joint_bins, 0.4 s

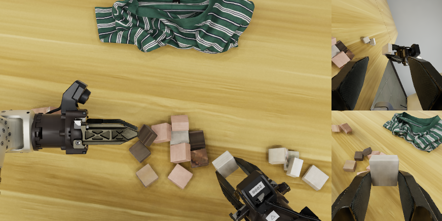R joints 21 -37 14 -28 12 16 26, 234 -94 127, 65 62 -44, 73 -67 13, 29. L joints -15 27 3 12 -39 71 -66, 260 59 167, 18 -98 -11, -38 -17 91, 49. Camera 93 -19 774, 32 5 -95, 16 -99 0

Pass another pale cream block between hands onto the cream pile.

97 99 122 113 144 214 140 0 141 136 142 113 128 119 132 158
